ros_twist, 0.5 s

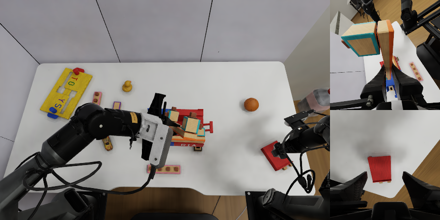R 193 -411 65, 0 7 -100, 34 -94 -6, 96. L 191 3 317, 14 -71 -69, -88 23 -42, 16. Camera 12 8 854, 40 3 -92, 0 -100 -4

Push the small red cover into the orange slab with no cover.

right_twist: {linear: {x: 0.000, y: 0.000, z: 0.000}, angular: {x: 0.01, y: 0.00, z: 0.00}}
right_gripper: {position: 0.097}
left_twist: {linear: {x: 0.000, y: 0.000, z: 0.000}, angular: {x: 0.00, y: 0.00, z: 0.00}}
left_gripper: {position: 0.000}
